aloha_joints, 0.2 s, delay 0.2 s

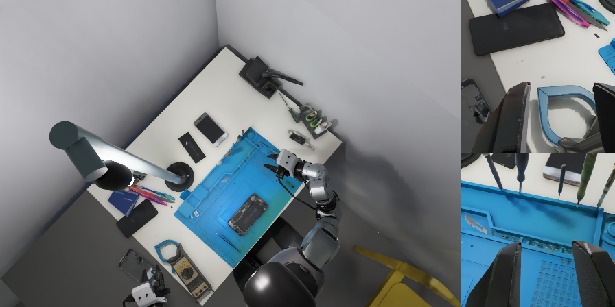R joints -10 -32 -42 -45 5 81 66, 253 -250 159, 78 31 -54, 32 -94 -7, 26. L joints -22 49 36 -32 -7 82 -67, 284 253 173, 74 -38 -56, -43 -90 4, 34. Camera 245 -55 1079, 13 -14 -98, -72 -69 0
[-0.377, 0.863, 0.629, -0.555, -0.116, 1.437, -1.174, 0.42, -0.183, -0.565, -0.740, -0.790, 0.082, 1.406, 1.153, 0.32]

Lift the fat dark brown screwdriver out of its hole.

[-0.379, 0.702, 0.527, -0.718, -0.154, 1.410, -1.147, 0.39, -0.145, -0.212, -0.526, -0.833, -0.053, 1.126, 0.848, 0.27]
